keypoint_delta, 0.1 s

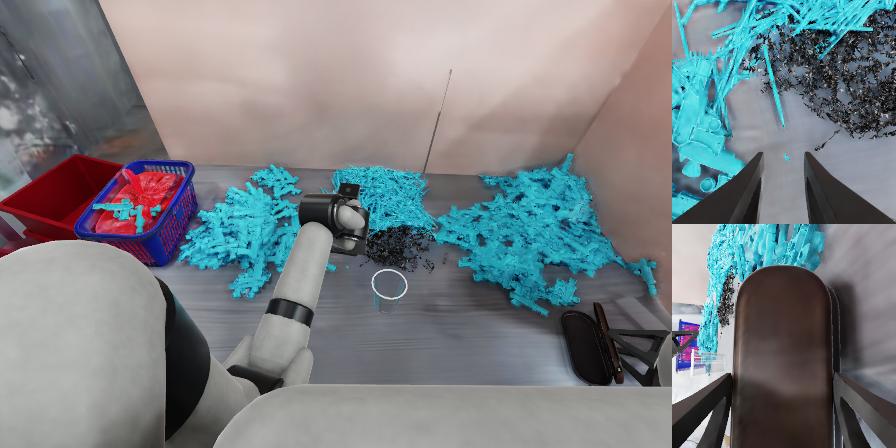R 516 592 265, -57 40 72, 47 88 -11, 64. L 24 564 483, 14 86 48, 98 -4 -22, 25. Base. Camera 642, 0 72 69, 100 0 0

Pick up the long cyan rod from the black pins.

R508507499502480500483479506 L500500500495500501504500499 B500500500
